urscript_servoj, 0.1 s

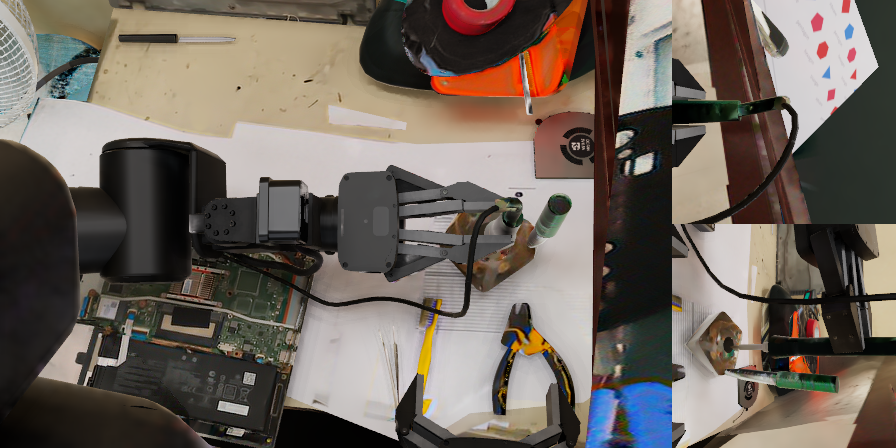R joints 61 -21 6 -115 -9 -27 -9, 199 -231 114, 95 13 -27, 13 -99 -2, 107. L joints -37 21 -86 -87 19 -25 -2, 292 -215 226, 14 -98 11, -95 -17 -27, 20. Camera 40 -192 879, 33 14 -93, 21 -98 -8
servoj([1.0576, -0.3721, 0.1114, -1.9997, -0.1640, -0.4717, -0.1548]) # right
rq_move(0) # right
servoj([-0.6372, 0.3687, -1.4960, -1.5177, 0.3318, -0.4420, -0.0371]) # left
rq_move(207) # left

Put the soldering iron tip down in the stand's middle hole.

servoj([-0.6402, 0.3608, -1.4903, -1.4988, 0.3366, -0.4508, -0.0448]) # left
rq_move(255) # left
